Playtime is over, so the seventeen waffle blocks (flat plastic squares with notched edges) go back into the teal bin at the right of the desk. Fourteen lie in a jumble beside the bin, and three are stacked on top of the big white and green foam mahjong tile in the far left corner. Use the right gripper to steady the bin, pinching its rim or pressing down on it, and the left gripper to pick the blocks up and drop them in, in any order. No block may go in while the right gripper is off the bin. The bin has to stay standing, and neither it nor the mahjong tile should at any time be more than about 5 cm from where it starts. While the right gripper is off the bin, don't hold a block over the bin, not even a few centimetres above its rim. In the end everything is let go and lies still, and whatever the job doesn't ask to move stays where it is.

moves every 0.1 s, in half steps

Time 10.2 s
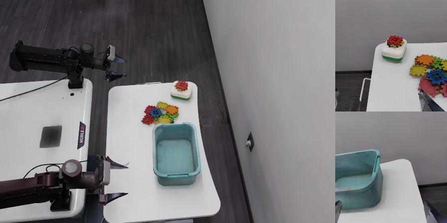C552 R465749367596525510506517402088 L454751512595529508506507400088

R515506514517514522494 L528502500500504512500
R528514528534530544494 L556504501503508523500
R539502532546546551491 L602486500503516530494
R544500531553554552493 L634480501506522536494
R540510535554554558490 L649488500507526544493
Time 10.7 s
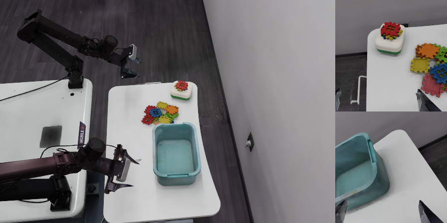C552 R472752375580560499470538413075 L474754513582557501494509401082

R534520537553552564493 L643498499508526549495
R531524542554550565490 L633510500507526555494
R528526542555550568493 L626518500506526560495
R524524545554548569490 L618524501507526562494
R522522546552548568493 L615530499506526564495
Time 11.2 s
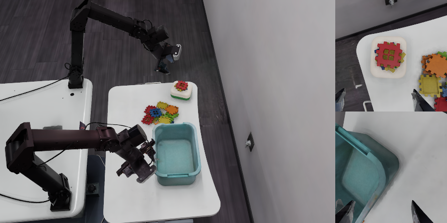C552 R482756384544590505425540448061 L507755514554584492474508404073

R519524546552546568490 L576548497504522556495
R517526545551546570493 L537562492505518547500
R513528540549544566491 L509550489503512534500
R506530536546540563494 L498532492502508520500
R496518523529524541500 L492510498501504510500
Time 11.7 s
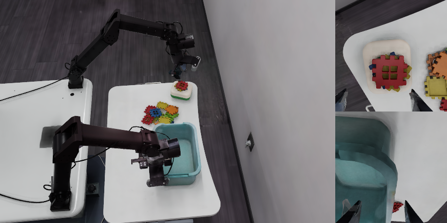C552 R489763394501593536400503493046 L520767513523597489461499408069

R490502513512510519500 L495500501
R490492506504502505500 L495496501
R491494504 L496496500
R492496502 L497496501
R493494503 L497496501
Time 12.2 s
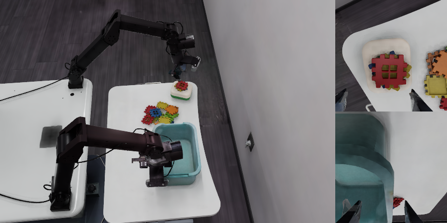C552 R488764395498592539400499496046 L520767513523597489461499408069

R495496501
R495496501
hold
hold
hold
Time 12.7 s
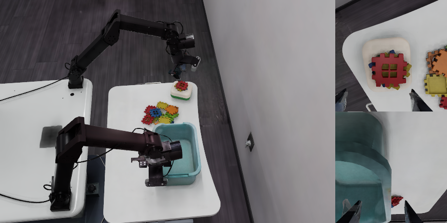C552 R488763395497592539400499496046 L520767513522597490461499408069

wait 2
R500512504 L497524493
R497524510 L495548485
R498538515500502500495 L499556483500502500495
R501544517498502499495 L510546487500500496495
R505540515498502499492 L512536496
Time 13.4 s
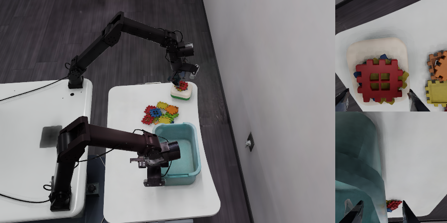C552 R486769398496592539400498496040 L519777511521597490459499409064

R507532511499500497492 L508530498
R508524507499500497492 L508518498
R505518503498500499492 L505510499
R504512500498502499492 L503506499500498500495
R503508499498502499492 L502502501498498499495
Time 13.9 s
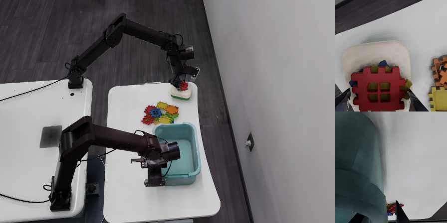C552 R486773399497592540400498496025 L520780510521597490459500409061

R504506498498500499492 L503502499498498499492
R505504499498500499492 L503502499498498499492
R504504498498500499492 L502500501498498499492
R504504498498500499492 L500500500500498500492
R502504497498500499493 L501502498500500500492
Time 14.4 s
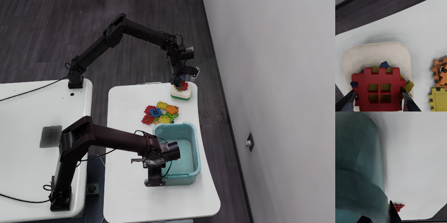C552 R487773400497592540400499497014 L520780510522597490459500409050

R501504498497500501494 L500500500500500500492
R501504498497500501495 L500500500500500500495
R501504498500500500495 L500500500500500500495
R499504497500500500506 L500482500500500500506
R499504497 L498464499
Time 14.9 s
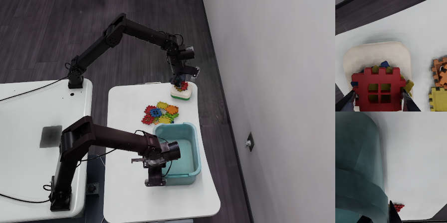C552 R487773400497592540400499496014 L520779510522597490460500409050

L497434493505500503500
R499504497 L496408488512500507500
R499504497 L493416484515498509500
L488444486517498515500
L483484497512498514500
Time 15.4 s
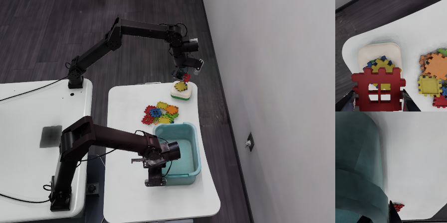C552 R487773400497592540400499496014 L521763507518598498459505409050

R499504497 L484498504507498509500
L492500505
L495498504
L498494503
L500492504
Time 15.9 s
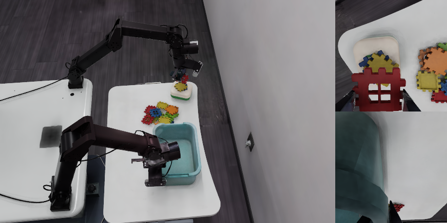C552 R487773400497592540400499496014 L520764507515599499459505409050

L501492503
L502494501
hold
hold
hold
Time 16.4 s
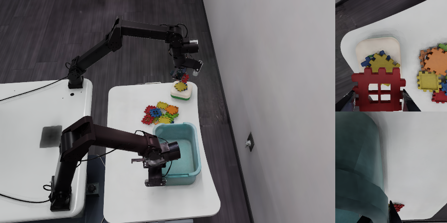C552 R487773400497592540400499496014 L520763507516599500460506409050

hold
L494494475498502499500
L490490450497504498500
L488482407494506494500
R499504497 L484480374491508492500
R499504497 L482484359491510492500
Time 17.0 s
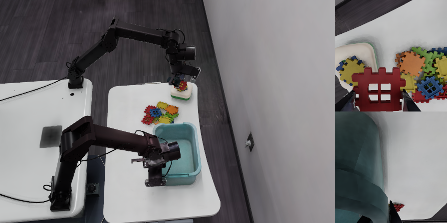C552 R487773400497592540400499496014 L516760490518598497456505410050

L482488361490508489500
L481494363489508491500
R499504497 L483496364489506491500
L481500363491506492500
R499504497 L482502361492506490500
